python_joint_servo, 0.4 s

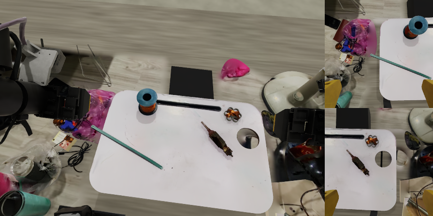R joints -12 76 97 -84 -7 -12, 270 -266 317, 48 3 -88, 4 -100 -1, 94. L joints 12 76 97 -84 7 11, 269 267 312, 46 -1 -89, -1 -100 1, 94. Camera 90 15 696, 43 5 -90, 12 -99 0
right.servo_j([-0.201, 1.322, 1.699, -1.466, -0.114, -0.208])
right.gripper.move(0.094)
left.servo_j([0.209, 1.324, 1.689, -1.470, 0.114, 0.195])
left.gripper.move(0.094)

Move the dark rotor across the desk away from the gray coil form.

right.servo_j([-0.107, 1.313, 1.534, -1.358, -0.089, -0.195])
left.servo_j([0.378, 1.313, 1.681, -1.474, 0.114, 0.197])
